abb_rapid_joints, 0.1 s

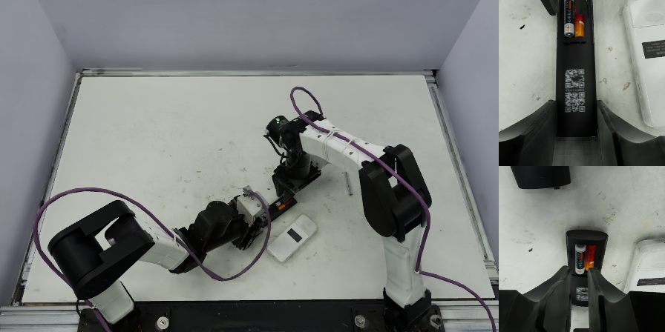R joints 33 120 92 -65 2 85, 304 -69 40, -1 -5 -100, -79 -62 4, 15. L joints -51 96 23 45 3 0, 235 11 19, 53 -71 -46, -80 -60 0, 40. Camera -153 26 947, 51 0 -86, -1 -100 0
T_ROB_R: MoveAbsJ [33.0,119.9,92.2,-65.0,2.4,85.2], vmax, fine, tool0;
T_ROB_R: g_MoveTo 15.3;
T_ROB_L: MoveAbsJ [-50.9,95.6,23.2,44.7,2.5,0.1], vmax, fine, tool0;
T_ROB_L: g_MoveTo 40.0;

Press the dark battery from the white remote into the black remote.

T_ROB_R: MoveAbsJ [33.1,119.4,91.9,-64.7,2.4,85.5], vmax, fine, tool0;
T_ROB_R: g_MoveTo 14.6;
T_ROB_L: MoveAbsJ [-50.9,96.4,22.3,40.6,2.1,0.1], vmax, fine, tool0;
T_ROB_L: g_MoveTo 19.7;
